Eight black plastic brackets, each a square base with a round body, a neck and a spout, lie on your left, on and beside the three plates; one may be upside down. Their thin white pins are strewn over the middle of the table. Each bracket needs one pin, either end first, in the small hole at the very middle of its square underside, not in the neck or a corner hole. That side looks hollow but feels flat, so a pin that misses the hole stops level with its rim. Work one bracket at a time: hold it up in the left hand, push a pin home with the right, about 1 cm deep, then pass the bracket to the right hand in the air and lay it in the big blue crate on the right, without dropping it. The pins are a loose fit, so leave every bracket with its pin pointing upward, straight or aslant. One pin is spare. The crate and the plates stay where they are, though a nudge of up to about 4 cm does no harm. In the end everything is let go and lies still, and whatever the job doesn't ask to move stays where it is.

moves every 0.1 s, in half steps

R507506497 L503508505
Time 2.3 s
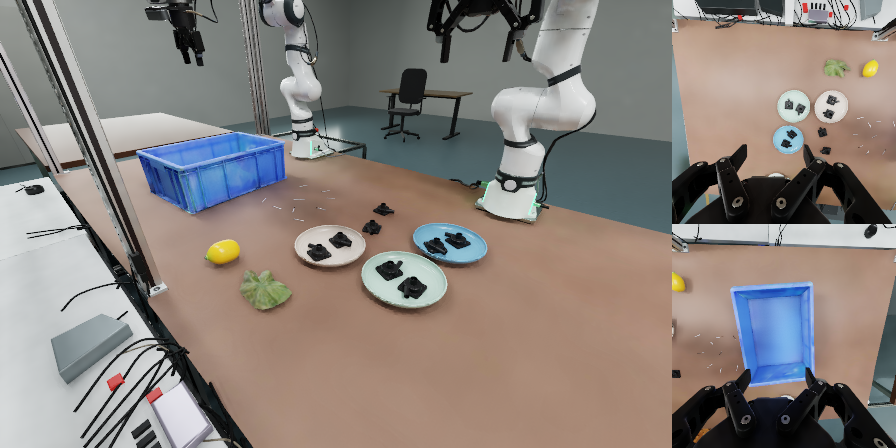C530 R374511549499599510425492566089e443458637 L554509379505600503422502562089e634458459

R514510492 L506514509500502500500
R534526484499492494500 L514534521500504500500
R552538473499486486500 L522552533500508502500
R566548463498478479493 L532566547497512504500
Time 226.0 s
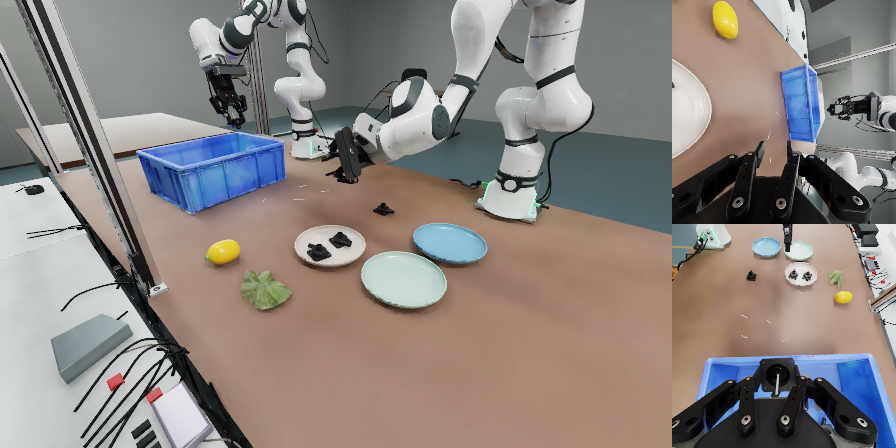C530 R407557537531590469437495422054e444456654 L494574457433547558474413541040e617464461

R442498562517504509490 L514506480477506481500
R439498566518504512490 L514508478475506481500
R429500574522504512490 L515512474472508476500
R444496563519504510490 L510504479479506482500
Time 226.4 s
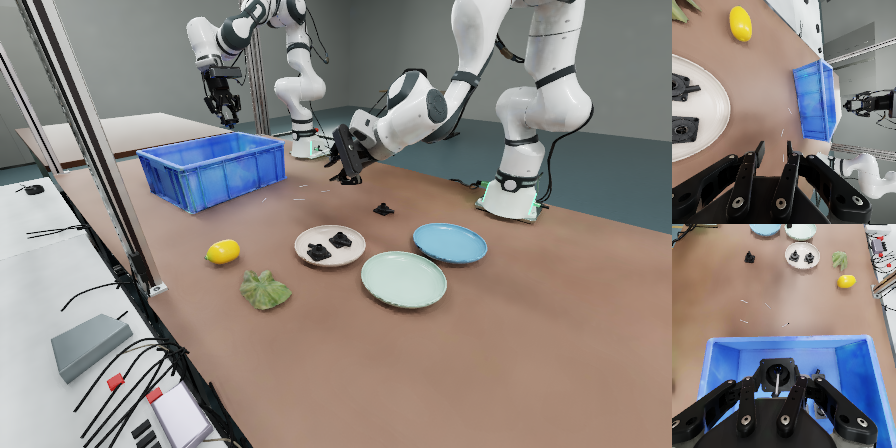C530 R400558543526593474438495422054e444456656 L496577454438558554467419549040e618463462

R439498564519504510490 L508504477477506481500
R433502567520504512490 L509508473475506481500
R425506574522504514490 L512512470471506478500
R440504562519504510490 L508504477479506484500
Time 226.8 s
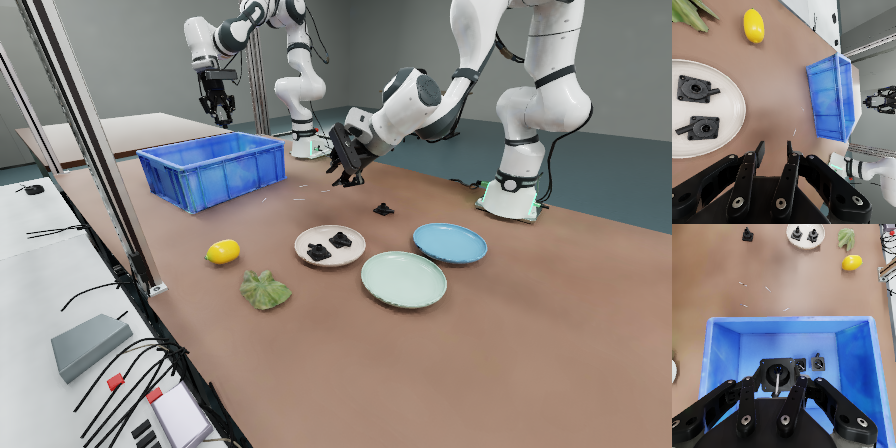C530 R390560551518596480439495421054e444456657 L498580450446570547460430559040e617463463

R438514560519504510490 L508504477479506484500
R435524563522504512490 L509508475477506481500
R426536570523504517490 L512512470472506476500
R440534558522504512490 L506506477477506481500
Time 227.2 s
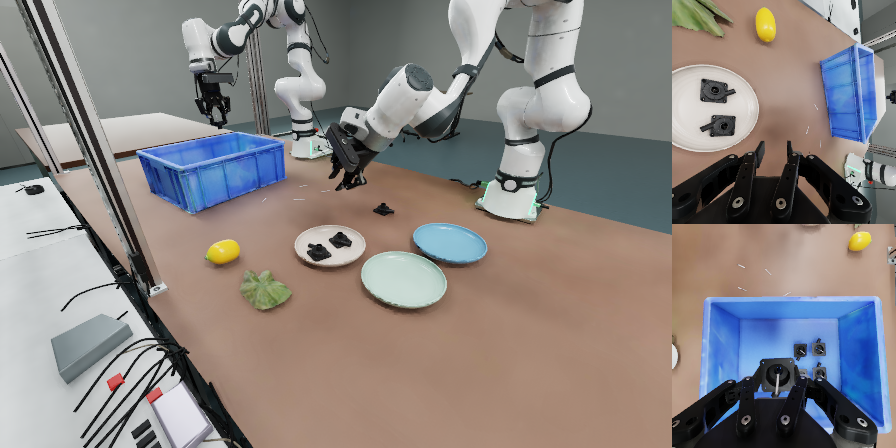C530 R382562558513598486439496421054e443456657 L500583447455579541455440566040e617463464

R443550554522506514490 L505508474477506483500
R442562550521504516490 L505512472477506481500
R435576553523504519490 L508518467474508477500
R445564545519506516490 L501512472479506482500
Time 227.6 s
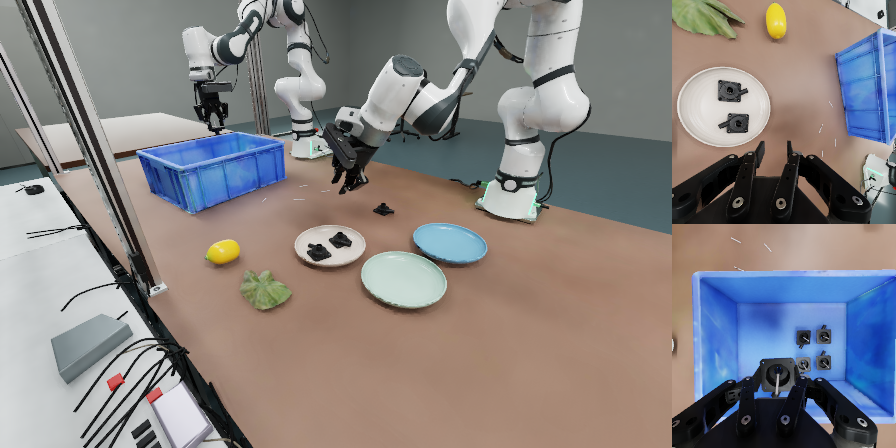C530 R376570564506600492440498420054e443456653 L502585445463587534452451573040e617463465

R450572539516506511490 L497516471477506481500
R455578534515506509490 L498524469475506481500
R455590536513504508490 L500530465472506476500
R462574531511502506490 L495526471479506482500
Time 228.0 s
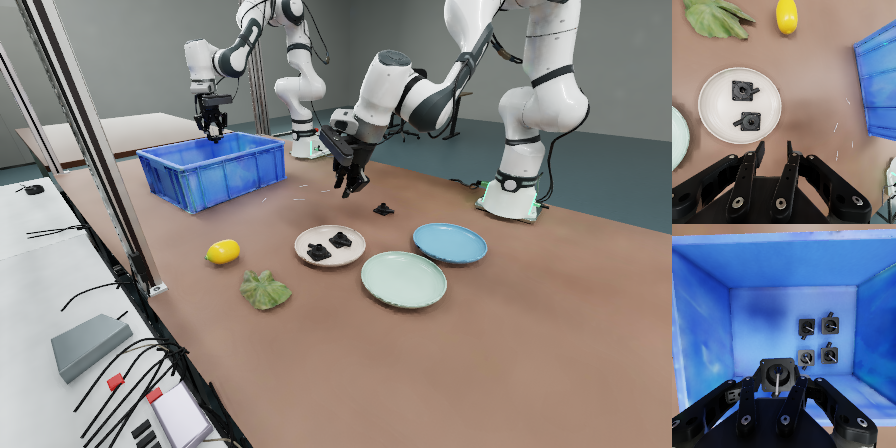C530 R372580567502600497439499421054e443457646 L505588442472593525449464578040e615464466

R469580525507502503490 L493528470477506481500
R474586520506504501490 L494532468476508477500
R476594518 L498534465472508474500
R476604518506504501490 L498540465469508468500
